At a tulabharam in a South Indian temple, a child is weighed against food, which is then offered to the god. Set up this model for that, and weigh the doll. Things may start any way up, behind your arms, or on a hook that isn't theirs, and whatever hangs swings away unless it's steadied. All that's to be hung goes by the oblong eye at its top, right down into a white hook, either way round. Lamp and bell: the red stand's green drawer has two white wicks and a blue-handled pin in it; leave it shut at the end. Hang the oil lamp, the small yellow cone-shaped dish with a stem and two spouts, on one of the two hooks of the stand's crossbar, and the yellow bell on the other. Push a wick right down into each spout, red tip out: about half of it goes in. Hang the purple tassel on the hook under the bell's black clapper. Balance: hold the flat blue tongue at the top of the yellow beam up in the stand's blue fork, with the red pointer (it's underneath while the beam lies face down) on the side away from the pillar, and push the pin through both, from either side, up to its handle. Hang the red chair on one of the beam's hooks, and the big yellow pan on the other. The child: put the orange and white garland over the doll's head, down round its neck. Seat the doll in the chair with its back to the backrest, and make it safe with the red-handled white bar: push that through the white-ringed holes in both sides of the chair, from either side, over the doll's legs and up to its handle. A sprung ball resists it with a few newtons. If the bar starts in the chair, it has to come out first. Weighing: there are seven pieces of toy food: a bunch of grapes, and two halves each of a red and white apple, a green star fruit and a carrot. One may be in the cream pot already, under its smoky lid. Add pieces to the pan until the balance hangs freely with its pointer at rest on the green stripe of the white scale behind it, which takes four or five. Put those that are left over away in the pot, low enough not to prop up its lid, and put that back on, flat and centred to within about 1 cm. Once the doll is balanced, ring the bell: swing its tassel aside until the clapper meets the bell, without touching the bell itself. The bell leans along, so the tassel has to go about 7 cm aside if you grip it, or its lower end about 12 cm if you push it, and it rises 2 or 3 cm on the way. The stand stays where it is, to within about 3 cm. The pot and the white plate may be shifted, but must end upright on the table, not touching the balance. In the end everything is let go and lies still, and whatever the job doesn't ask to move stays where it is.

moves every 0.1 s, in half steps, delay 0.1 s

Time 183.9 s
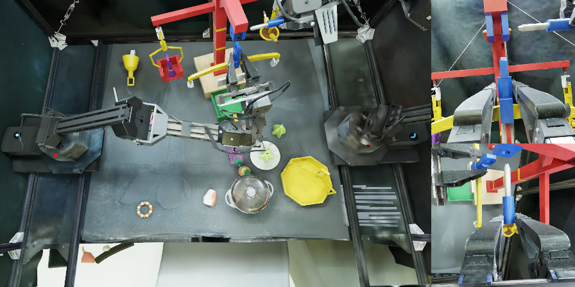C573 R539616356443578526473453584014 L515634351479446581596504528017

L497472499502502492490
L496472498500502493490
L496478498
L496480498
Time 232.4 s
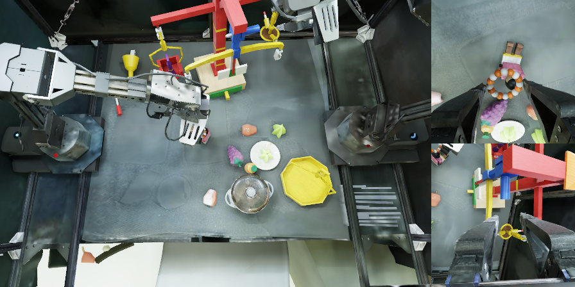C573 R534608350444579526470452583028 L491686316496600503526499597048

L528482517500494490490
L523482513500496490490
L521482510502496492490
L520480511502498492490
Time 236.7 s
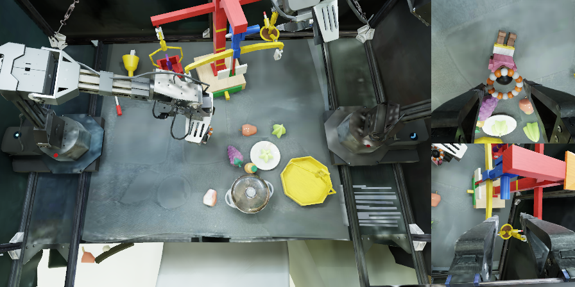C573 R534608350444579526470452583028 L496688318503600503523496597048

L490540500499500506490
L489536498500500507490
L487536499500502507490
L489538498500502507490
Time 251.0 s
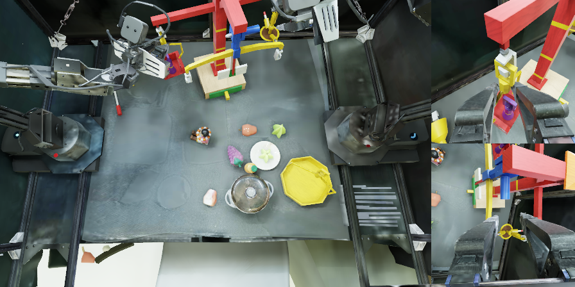C573 R534608350444579526470452583028 L466651370546539580587500450015

L481488494
L477488494
L485492496
L485490496
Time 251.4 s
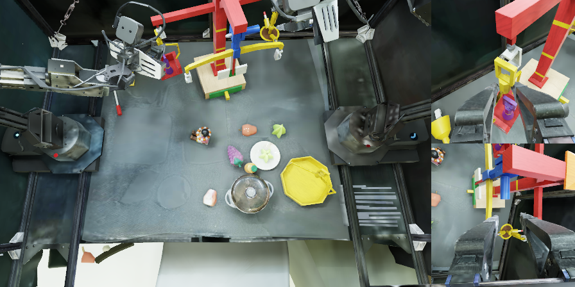C573 R534608350444579526470452583028 L464650369546538580587500450014

L484492494
L483492497
L485492496
L482492498
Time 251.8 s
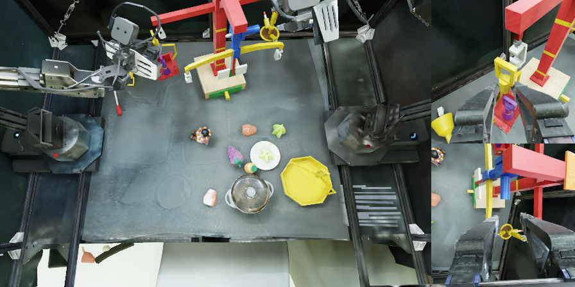C573 R534608350444579526470452583028 L461650368546538580587500450014

L482492495
L488494496
L494494499
L497494499
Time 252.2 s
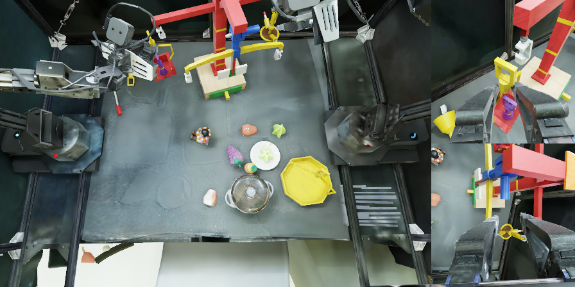C573 R534608350444579526470452583028 L459649368546538580587500450014

L498494501
L500496500
L499494498
L500494500
L500496500
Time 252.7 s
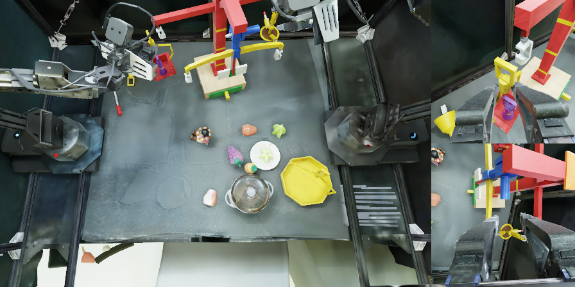C573 R534608350444579526470452583028 L459649367546538580587500450014

hold
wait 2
L493500493500502500490
L483504485498504501490
L495512460497514502490
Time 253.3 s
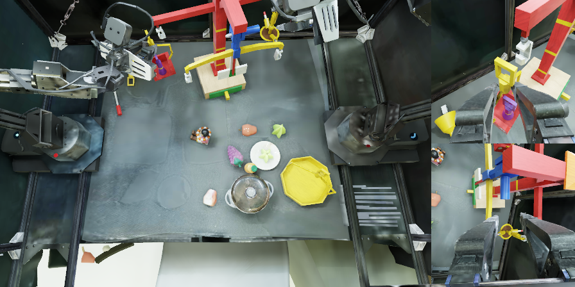C573 R534608350444579526470452583028 L458649366547538580586500449014

L514516439494522502490
L527520423492528503490
L529520418492532503490
L520516438495524503490
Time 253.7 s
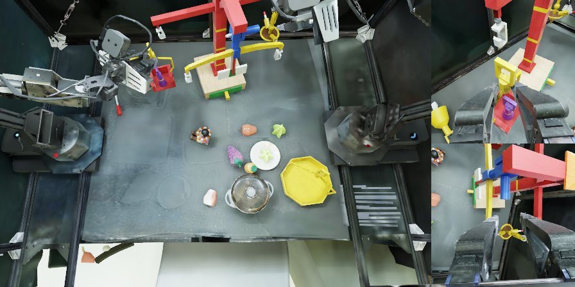C573 R534608350444579526470452583028 L461651355558541570577499436014

L519516439495522503490
L520518433495526503490
L517516443495522503490
L518516437497524502490
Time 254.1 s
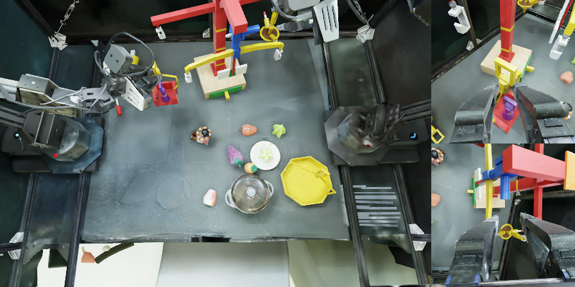C573 R534608350444579526470452583028 L465653343568543559566498425014

L521518432498526501490
L519516439498524501490
L522516437500524500490
L524518435500526500490
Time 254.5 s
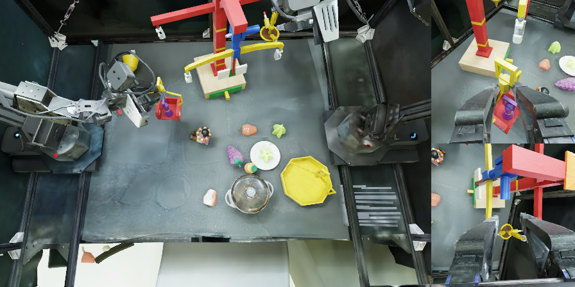C573 R534608350444579526470452583028 L468654333576543549555498417014

L521518442500524500490
L522522439503524501490
L524524433503526501490
L520522440503524501490
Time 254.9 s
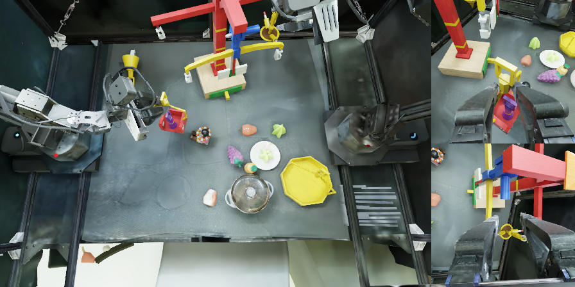C573 R534608350444579526470452583028 L472656322583542537542498409014

L519526436503526501490
L520530433503526501490
L515526441503522501490
L513528438502524503490
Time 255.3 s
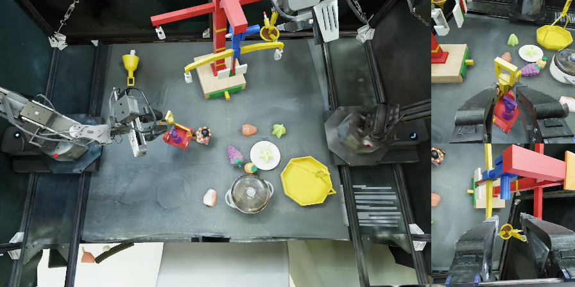C573 R534608350444579526470452583028 L475659310588540524527498404014

L512530436502526503490
L508532444502522503490
L506530448502520503490
L502528457502516503490
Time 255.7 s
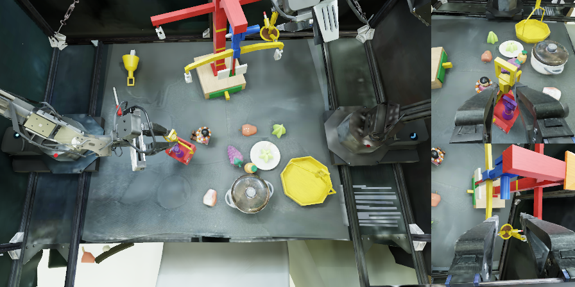C573 R534608350444579526470452583028 L477663300591540512514499401014

L501528463501514504490
L501524470499512503490
L500522476501510504490
L499520481501508504490
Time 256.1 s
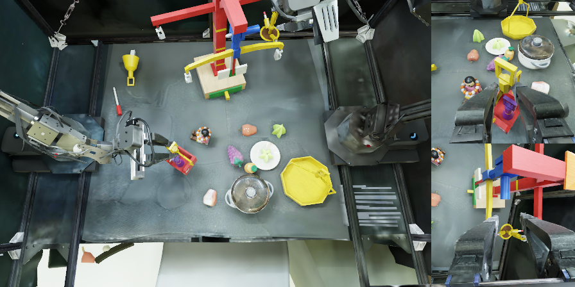C573 R534608350444579526470452583028 L477665295591541505506500400014

L499518484501506504490
L498516487499504503490
L498516487499504503490
L497516485499504503490
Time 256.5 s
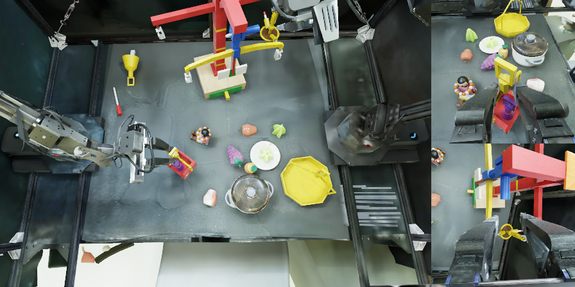C573 R534608350444579526470452583028 L477667292591542501502500400014

L498516489
L499512496
L498510501
L498512504
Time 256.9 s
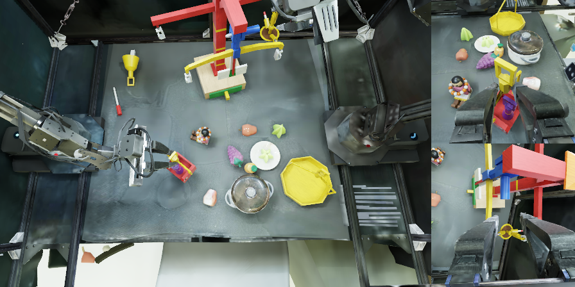C573 R534608350444579526470452583028 L477667290591542500500500400014

L499510503
L500506500
L499504503
hold
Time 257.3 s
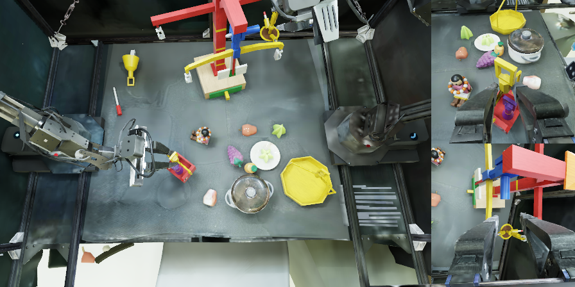C573 R534608350444579526470452583028 L477668290590543500500499400014

hold
hold
hold
L498510501
L499520503
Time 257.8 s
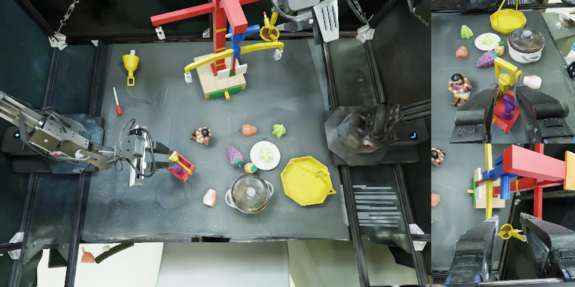C573 R534608350444579526470452583028 L476669290590543500501499400014

L499526503
L499524503
L501516502
L501514502
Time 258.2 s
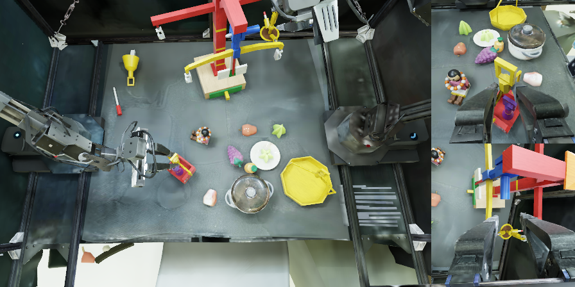C573 R534608350444579526470452583028 L476673290590543500500499400014

L501514502502502499490
L499516503
L499510503
L502508506
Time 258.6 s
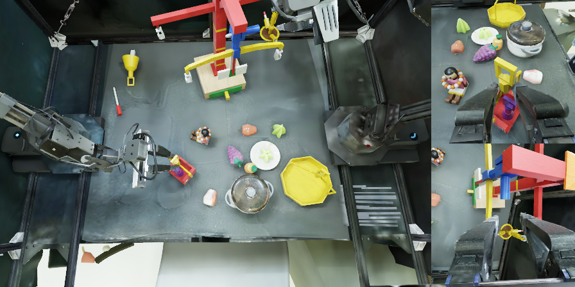C573 R534608350444579526470452583028 L476676290590543499499500400014

L500512507
L499510506
L500504507
L502498506
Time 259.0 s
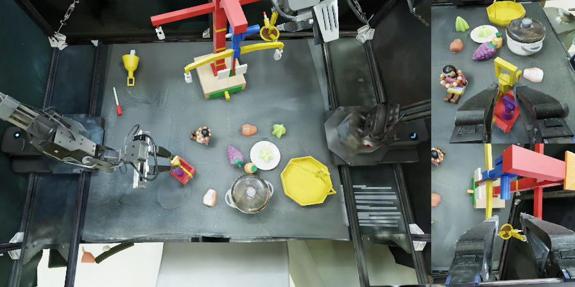C573 R534608350444579526470452583028 L476677290590543499499500400014

L502498506
L500500507
L502500506
L502498506
hold
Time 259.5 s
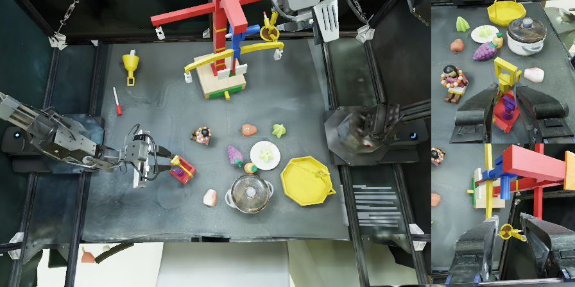C573 R534608350444579526470452583028 L476677290590543499499500400014

hold
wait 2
L500500500499500498520
L499500498499500498520
L498500501500500500516
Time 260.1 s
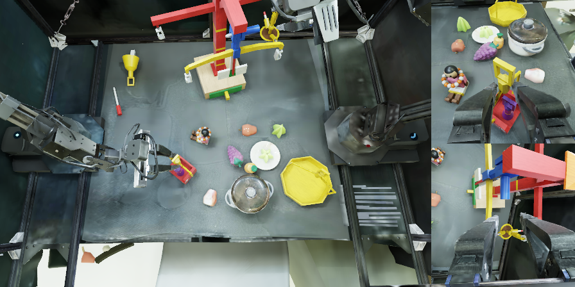C573 R534608350444579526470452583028 L477677290591542499500499400031

hold
hold
hold
hold
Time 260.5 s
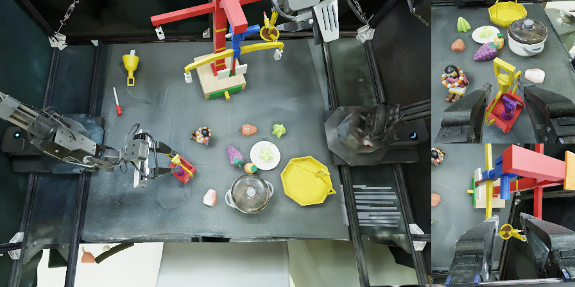C573 R534608350444579526470452583028 L476677290590543499499499400033

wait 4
L486492497
L473482496
L454480493504502502500
L440480490509506506500
L445496487516512513500
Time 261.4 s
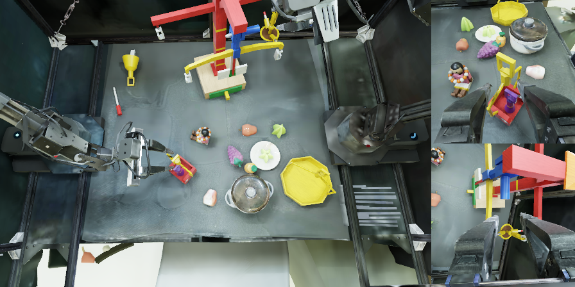C573 R534608350444579526470452583028 L470674291590544501499504400033

L453514484524516520500
L467522484527518525500
L473524485527520525500
L484520501529516524500
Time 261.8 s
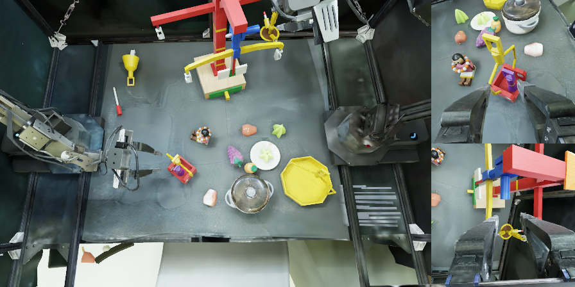C573 R534608350444579526470452583028 L462677290583555500485522404033

L492514520531510520500
L497512541532504522500
L499512556532502522500
L498512564531500525500
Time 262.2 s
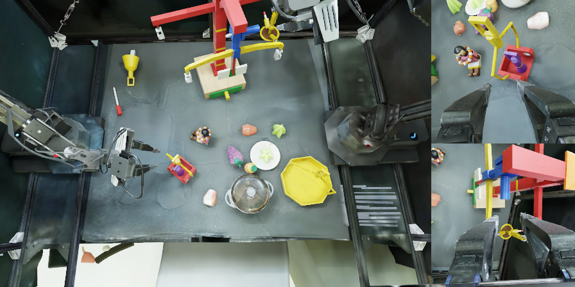C573 R534608350444579526470452583028 L460681297575566509474542413033

L496512568531498525500
L490512567530498526500
L485514571529498529500
L481516571524500532500
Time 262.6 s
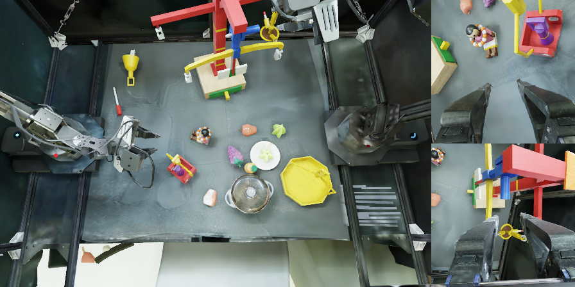C573 R534608350444579526470452583028 L457683311564573524465555424033

L475518570522500536500
L486512543510498522500
L482512541509498523500
L475514549513502530500
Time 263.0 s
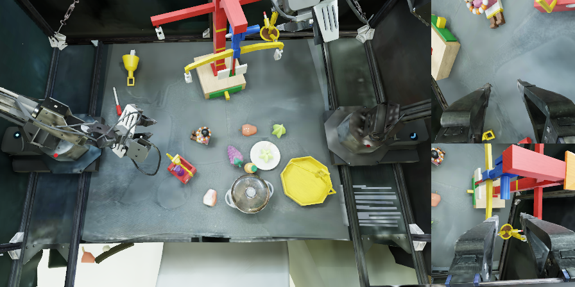C573 R534608350444579526470452583028 L453686322550580533454557432033

L483510538509500523500
L477510537505502525500
L473512542504506531500
L464514554506508537500
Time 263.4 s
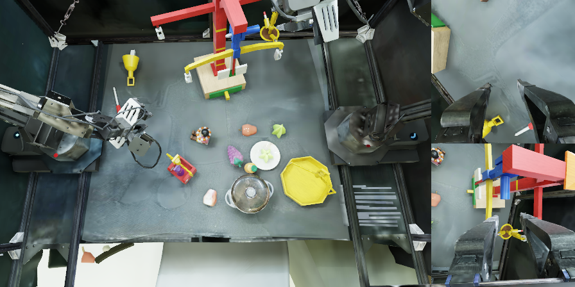C573 R534608350444579526470452583028 L447688331535586538440552439033

L462514558503508539500
L463512556500514539500
L465512558498516536500
L470510562496518534500
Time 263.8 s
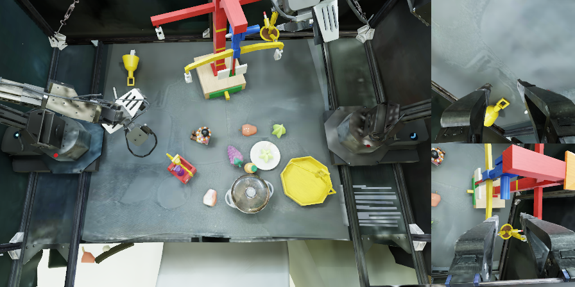C573 R534608350444579526470452583028 L438690342516591538423536448033

L471510568498520533500
L472508572499522530500
L476506575499522527500
L486504558500516517500
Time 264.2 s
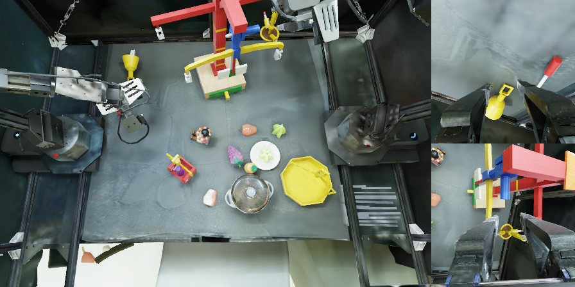C573 R534608350444579526470452583028 L432692355502593537410518461033

L487502562500516514500
L487500569503520515500
L487500569505518514500
L488500561503516512500
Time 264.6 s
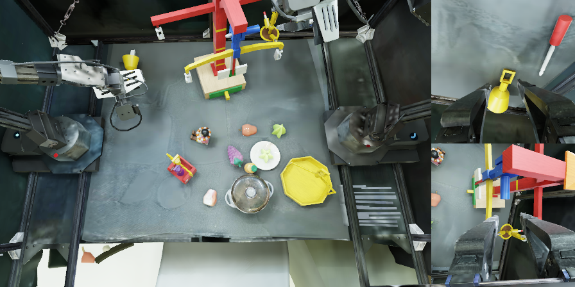C573 R534608350444579526470452583028 L427692366496592539404507471033

L490500553505514511500
L491498547504512509500
L495498539505510507500
L502498528502506503500
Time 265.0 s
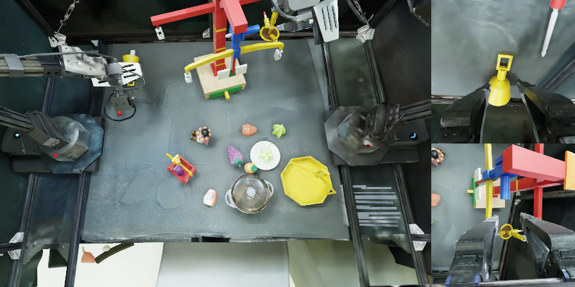C573 R534608350444579526470452583028 L424692373492591541402501479033

L504498524503506501500
L505500521503506501500
L503498522504506502500
L503498522
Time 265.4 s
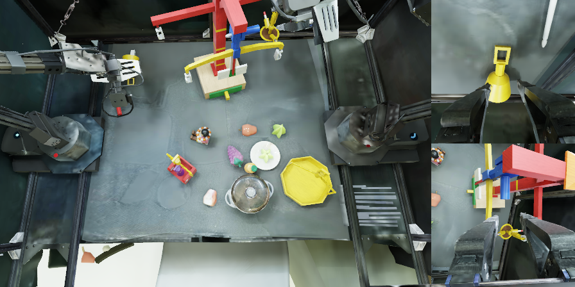C573 R534608350444579526470452583028 L423692376491590543402499483033

L503498522502504503500
L503498522501504502500
L504500519501504502500
L505500514
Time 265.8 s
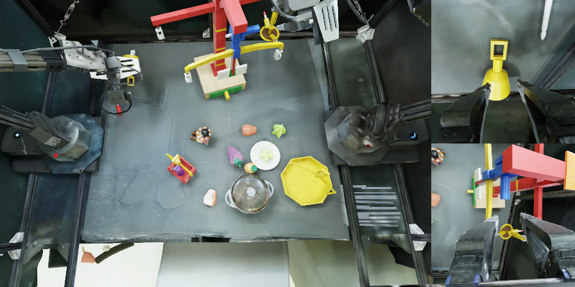C573 R534608350444579526470452583028 L422692379490590543401496485033

L508500509
L509498506
L509498506
L508498504
L511498505
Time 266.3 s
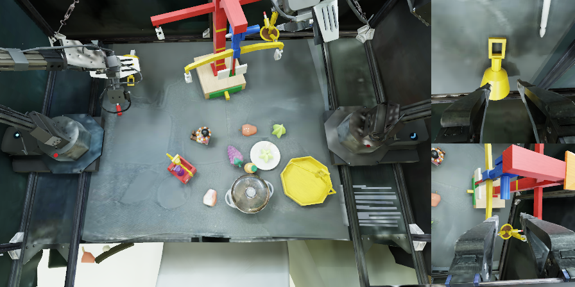C573 R534608350444579526470452583028 L422692379490589544401496485033

L508500504
L504500502
hold
hold
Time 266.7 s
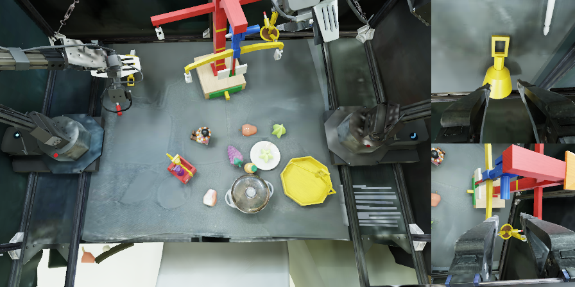C573 R534608350444579526470452583028 L423692380490589544401496486033

hold
L504514499503506501500
L506526498506512501500
L503542498506518501500
L499546496504518502500
L498540497502514503500
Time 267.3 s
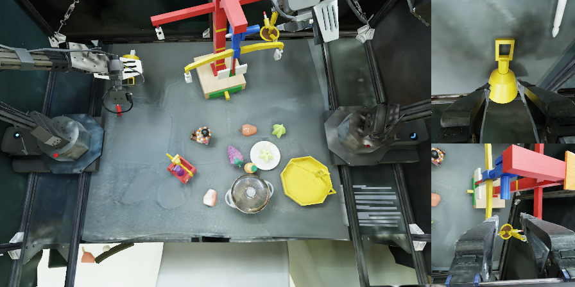C573 R534608350444579526470452583028 L425697381495587548400498493033

L494534499501508504500
L491530501
L491526501
L488524501
